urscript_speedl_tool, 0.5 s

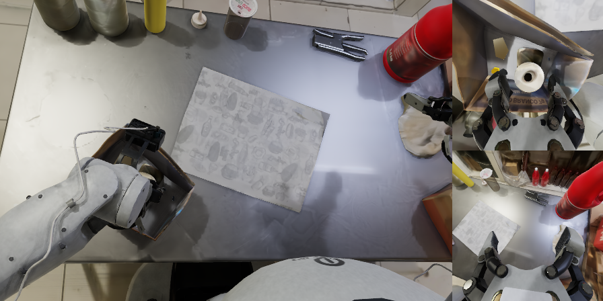R 544 588 322, -24 58 78, 96 3 28, 120. L -31 767 132, 15 96 22, 94 -7 -35, 76. Camera 867, 19 94 27, 98 -19 0

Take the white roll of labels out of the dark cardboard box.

speedl(in_tool([0.000, 0.000, 0.000, 0.00, 0.00, 0.00]), a=5) # right
rq_move(0) # right
speedl(in_tool([-0.003, 0.001, 0.014, 0.01, 0.00, -0.01]), a=5) # left
rq_move(108) # left
